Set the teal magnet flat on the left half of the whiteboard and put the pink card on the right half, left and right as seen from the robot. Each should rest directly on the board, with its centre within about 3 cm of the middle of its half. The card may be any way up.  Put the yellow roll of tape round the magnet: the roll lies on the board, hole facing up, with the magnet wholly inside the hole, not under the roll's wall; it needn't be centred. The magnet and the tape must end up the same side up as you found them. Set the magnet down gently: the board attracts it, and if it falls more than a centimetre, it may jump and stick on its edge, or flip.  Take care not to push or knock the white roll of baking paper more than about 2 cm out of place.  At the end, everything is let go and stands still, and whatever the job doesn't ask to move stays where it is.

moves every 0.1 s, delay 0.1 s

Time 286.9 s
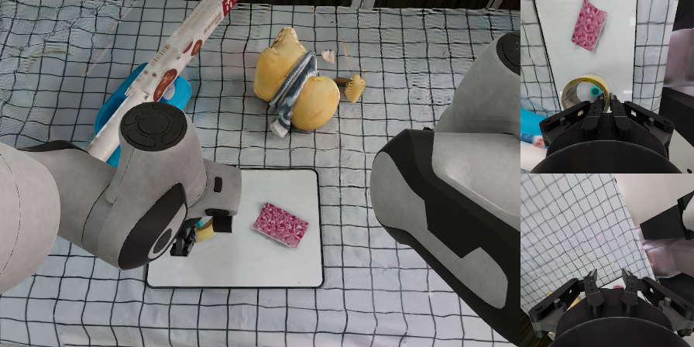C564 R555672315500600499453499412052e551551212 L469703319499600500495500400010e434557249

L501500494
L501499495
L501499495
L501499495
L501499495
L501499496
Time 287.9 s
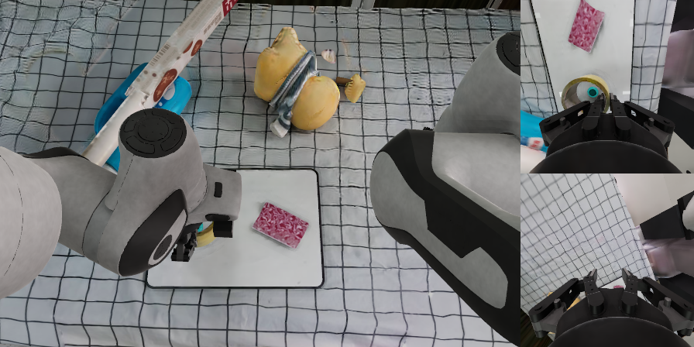C564 R555672315500600499453499412052e551551212 L469704317500600500495500400010e434557248

L499497499
L499497500
L499497500
L498497500
L498497500
L498497500
L496501500
L493504500
L493504500
L493507501
L494509502
L495509502
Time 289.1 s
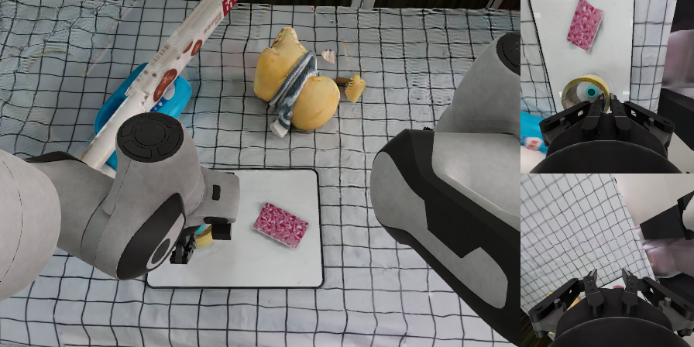C564 R555672315500600499453499412052e551551212 L468705316501600500496500400010e434557249

L496511503
L496512503
L496512504
L496512504
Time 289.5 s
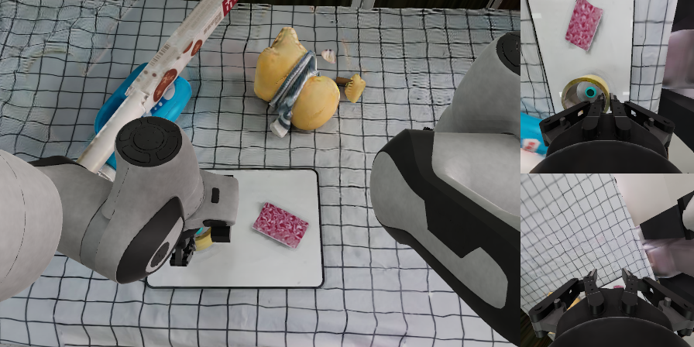C564 R555672315500600499453499412052e551551212 L468706316501600501496501400010e435557249

L496511504
L496510505
L496508505
L496507505
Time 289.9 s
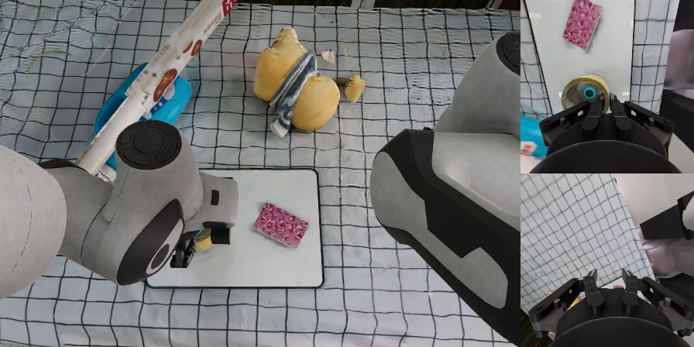C564 R555672315500600499453499412052e551551212 L468708316501600500496500400010e435558251

L496506505
L496506505
L496506505
L497505505
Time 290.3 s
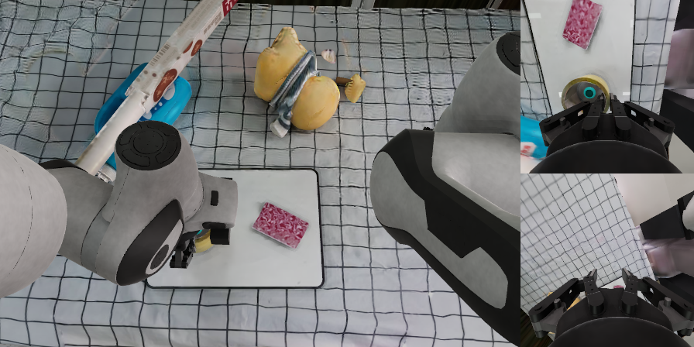C564 R555672315500600499453499412052e551551212 L468708316501600500496500400010e435558251

L499504504
L500502504
L501500504
L501499504
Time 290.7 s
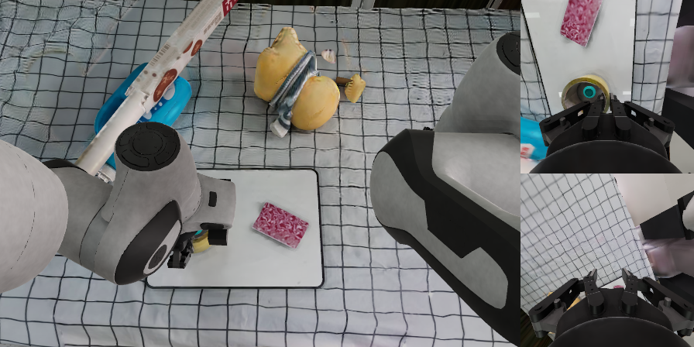C564 R555672315500600500453499412052e551551212 L467710316501600500495500400010e435558253

L501499503
L501499503
L501499503
L501500503
L501500503
L501500503
L501499503
L501499503
L500499502
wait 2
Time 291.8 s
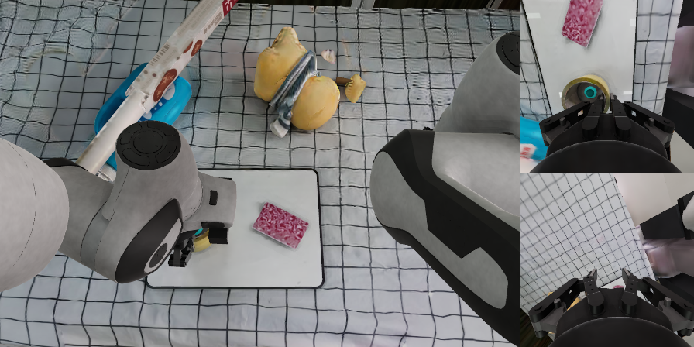C564 R555672315500600500453499412052e551551212 L467709317501600500495500400010e435558253

L500500501499500501530
L500500501499500501530
L500500501499500500529
L500500500499500500520
